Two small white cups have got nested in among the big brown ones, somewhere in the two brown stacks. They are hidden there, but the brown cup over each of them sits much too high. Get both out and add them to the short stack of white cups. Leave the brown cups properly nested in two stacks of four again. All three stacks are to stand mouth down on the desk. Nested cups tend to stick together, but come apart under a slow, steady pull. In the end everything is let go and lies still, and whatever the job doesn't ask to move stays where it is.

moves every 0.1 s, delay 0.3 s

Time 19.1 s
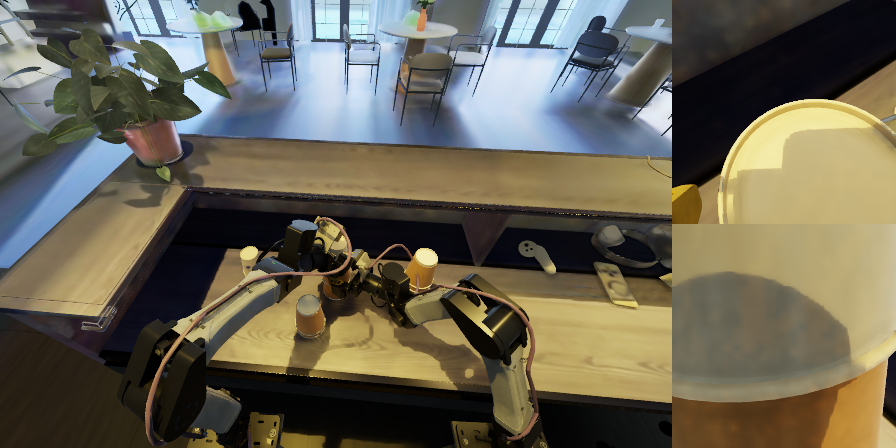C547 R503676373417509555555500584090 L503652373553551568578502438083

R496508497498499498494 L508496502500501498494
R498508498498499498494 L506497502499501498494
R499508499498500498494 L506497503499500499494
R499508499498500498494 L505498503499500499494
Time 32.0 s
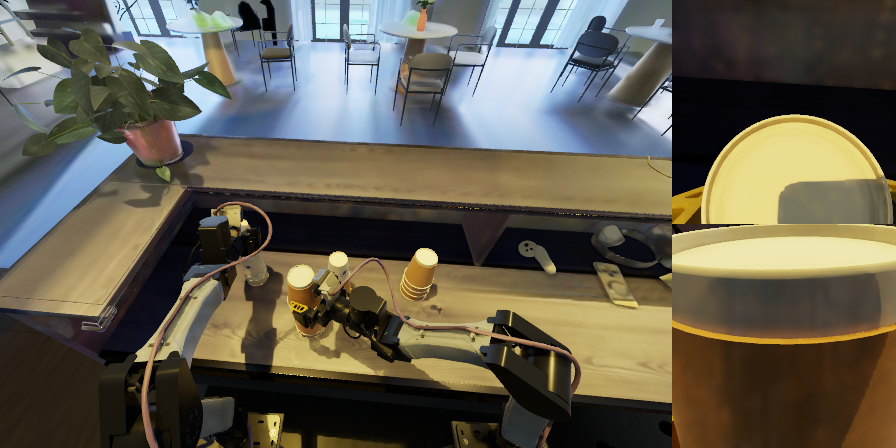C547 R481654342416511552553500585079 L436646385493543590600500507061

R506539497 L503533506
R502545498498499497500 L502531505
R501553498497499496500 L502529505
R501562498497499496500 L503533505
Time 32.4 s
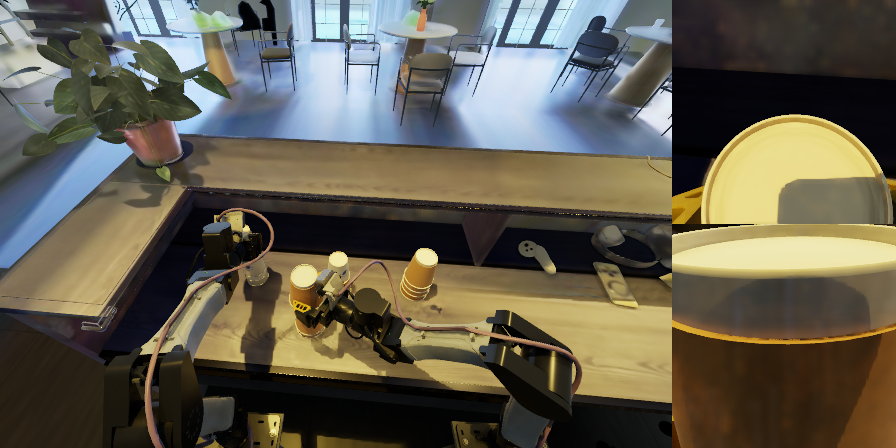C547 R482654342416507553553500585079 L435653385493544589600501508061

R502566497497499496500 L503537505
R502565497498499496500 L502532505
R503560497498499497500 L503524505
R503549496 L502507506504500500500
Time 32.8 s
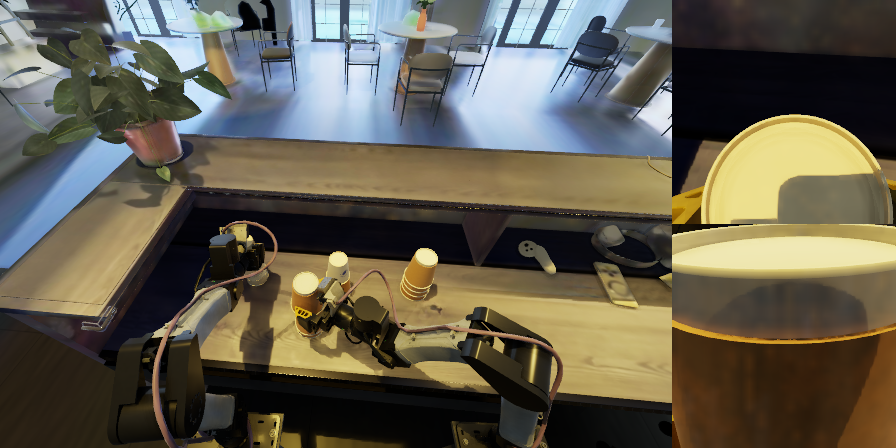C547 R482666342416507553553500585079 L435666384493545589600501508061

R504541496 L502504505
R503529496 L502505503
R501522496 L502505502
R502521497498499497500 L502505502
